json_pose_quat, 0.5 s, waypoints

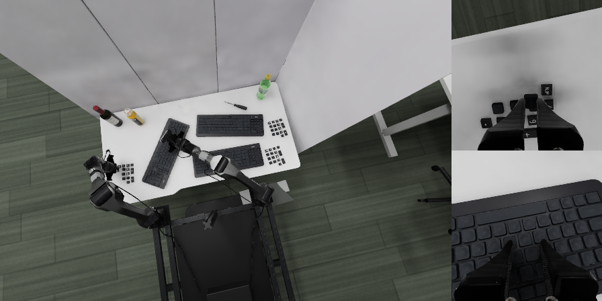R 427 166 25, 41 45 -79, 74 -67 1, 30. L 306 515 45, -1 1 -100, 99 -13 -2, 13. Camera 49 -102 1230, 20 -4 -98, -19 -98 0
{"right": {"position": [0.427, 0.166, 0.025], "rotation": [0.127, -0.863, -0.388, -0.297], "gripper": 0.030}, "left": {"position": [0.306, 0.515, 0.045], "rotation": [0.010, -0.751, -0.661, 0.001], "gripper": 0.013}}

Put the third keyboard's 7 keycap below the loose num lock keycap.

{"right": {"position": [0.422, 0.166, 0.012], "rotation": [0.125, -0.867, -0.390, -0.283], "gripper": 0.031}, "left": {"position": [0.305, 0.518, 0.028], "rotation": [0.011, -0.731, -0.682, 0.010], "gripper": 0.008}}
